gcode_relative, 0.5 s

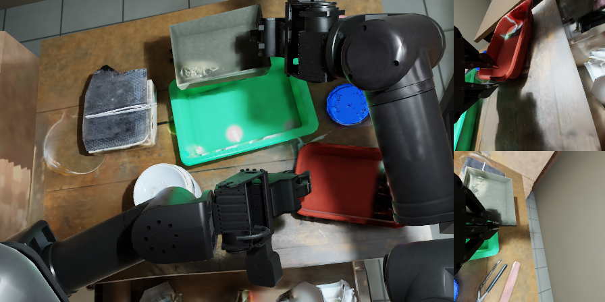R 559 -151 162, 59 39 -71, 10 -91 -41, 3. L 334 -167 37, 42 -39 -82, 23 92 -32, 29. Camera 119 -219 848, 33 20 -92, -7 -97 -23

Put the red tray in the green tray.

T1 G91 G1 X26.5 Y-3.1 Z41.2 A3.7 B-4.2 C-5.6 S0.0
T2 G91 G1 X0.8 Y-1.0 Z-2.6 A-0.1 B0.0 C-0.1 S0.0
